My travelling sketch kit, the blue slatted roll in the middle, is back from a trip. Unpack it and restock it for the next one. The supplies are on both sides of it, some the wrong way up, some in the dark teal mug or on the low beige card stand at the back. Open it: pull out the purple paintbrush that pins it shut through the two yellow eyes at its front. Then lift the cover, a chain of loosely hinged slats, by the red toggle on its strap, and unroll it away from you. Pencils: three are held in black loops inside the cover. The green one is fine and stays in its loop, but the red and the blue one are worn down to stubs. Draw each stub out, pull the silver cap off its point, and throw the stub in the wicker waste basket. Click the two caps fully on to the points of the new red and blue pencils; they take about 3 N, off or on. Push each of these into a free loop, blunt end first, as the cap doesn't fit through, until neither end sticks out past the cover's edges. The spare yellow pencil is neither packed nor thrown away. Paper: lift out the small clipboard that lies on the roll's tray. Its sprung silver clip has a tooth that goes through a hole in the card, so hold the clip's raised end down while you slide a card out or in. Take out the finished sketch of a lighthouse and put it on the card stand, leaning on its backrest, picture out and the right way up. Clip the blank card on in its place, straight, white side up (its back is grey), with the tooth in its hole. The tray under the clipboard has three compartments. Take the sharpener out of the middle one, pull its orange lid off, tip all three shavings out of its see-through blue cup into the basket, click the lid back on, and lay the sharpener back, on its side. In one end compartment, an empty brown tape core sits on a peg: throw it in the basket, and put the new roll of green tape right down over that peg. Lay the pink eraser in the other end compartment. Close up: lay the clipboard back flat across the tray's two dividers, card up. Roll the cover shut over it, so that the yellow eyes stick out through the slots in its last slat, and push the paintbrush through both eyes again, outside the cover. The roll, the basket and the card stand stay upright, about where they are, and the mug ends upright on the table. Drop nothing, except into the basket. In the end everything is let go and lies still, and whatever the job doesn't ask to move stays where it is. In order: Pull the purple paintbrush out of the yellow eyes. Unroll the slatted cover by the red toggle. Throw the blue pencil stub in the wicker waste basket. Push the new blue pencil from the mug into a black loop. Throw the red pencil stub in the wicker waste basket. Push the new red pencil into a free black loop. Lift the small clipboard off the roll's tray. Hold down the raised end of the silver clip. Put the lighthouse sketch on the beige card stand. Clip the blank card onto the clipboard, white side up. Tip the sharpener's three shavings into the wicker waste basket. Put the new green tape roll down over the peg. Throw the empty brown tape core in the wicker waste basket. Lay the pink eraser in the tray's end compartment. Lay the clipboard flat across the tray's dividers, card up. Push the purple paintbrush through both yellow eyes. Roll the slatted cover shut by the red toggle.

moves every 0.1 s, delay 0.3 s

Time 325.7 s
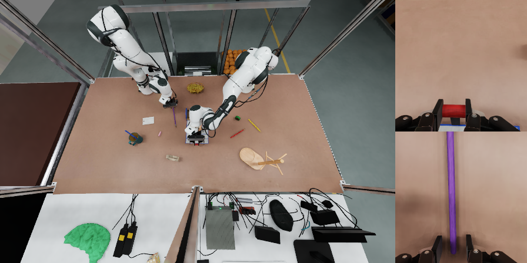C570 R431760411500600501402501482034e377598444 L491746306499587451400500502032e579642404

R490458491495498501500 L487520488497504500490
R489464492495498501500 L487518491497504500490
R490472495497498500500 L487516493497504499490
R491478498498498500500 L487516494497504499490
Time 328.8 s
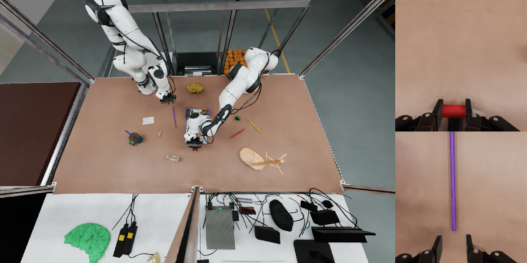C570 R430742410500600500402500481034e372593471 L488758299497586449400500505032e575657401

R502501500
R502501500
R502502500
R501502500
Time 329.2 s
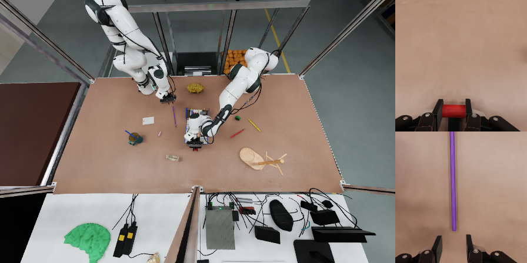C570 R430742410500600500402500481034e372593471 L488758298498586448400500505032e575657401

hold
hold
hold
hold
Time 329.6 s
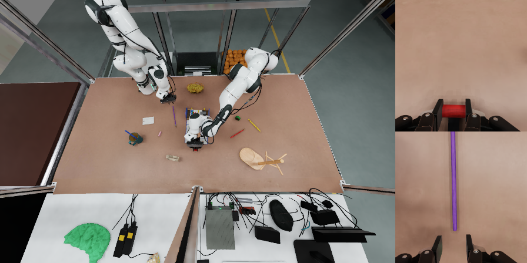C570 R430742411500600501402500481034e372593470 L488758298498586448400500505032e575657401

hold
hold
R503495491499496497500 L500500502501500500527
R507491484500491495500 L500500502501500500527
R512485474500485491500 L500500502501500500527
